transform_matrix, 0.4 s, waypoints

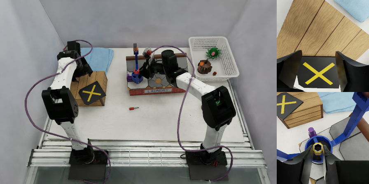R 416 35 209, 33 91 -25, 93 -36 -5, 19. L 423 370 153, 36 24 -90, 56 -83 0, 69. Camera -157 10 958, 51 3 -86, 1 -100 -4
right matrix: 0.136 0.933 0.334 0.416 0.216 -0.357 0.909 0.035 0.967 -0.051 -0.250 0.209; gripper: 0.019
left matrix: 0.750 0.556 0.358 0.423 0.502 -0.831 0.240 0.370 0.431 -0.001 -0.902 0.153; gripper: 0.069

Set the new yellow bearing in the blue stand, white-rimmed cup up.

right matrix: 0.073 0.937 0.341 0.417 0.189 -0.349 0.918 0.044 0.979 -0.002 -0.203 0.215; gripper: 0.007
left matrix: 0.750 0.556 0.359 0.423 0.501 -0.831 0.240 0.370 0.432 0.000 -0.902 0.153; gripper: 0.070
